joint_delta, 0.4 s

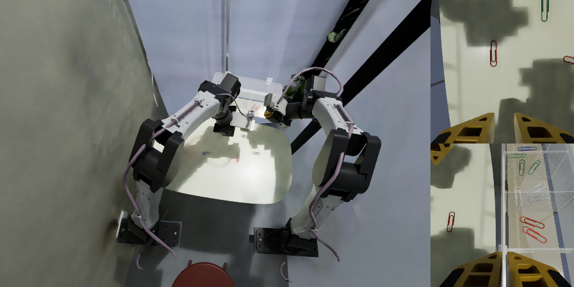R joints -7 117 86 -45 -46 -86, 437 -158 95, 24 70 -67, 97 -16 18, 2. L joints -29 122 98 -56 18 69, 373 -29 76, 1 -34 -94, -99 14 -6, 14. Camera 8 16 817, 38 2 -92, 7 -100 1

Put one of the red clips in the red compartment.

R498511513490499491498 L487576566501548481501
